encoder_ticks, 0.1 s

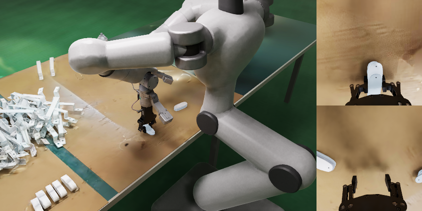R joints 80 -5 -115 -67 -46 -56 39, 357 81 40, 0 -1 -100, -79 62 0, 61. L joints -81 43 130 -116 37 -9 -52, 239 172 12, 0 0 -100, 9 100 0, 27. Camera -499 892 876, 55 -59 -58, -73 -68 0
2953,1989,740,1283,1522,1416,2486,61,1121,2536,3530,730,2469,1951,1451,27

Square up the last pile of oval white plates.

2953,1989,740,1283,1522,1416,2486,62,1127,2538,3522,731,2535,1868,1459,16
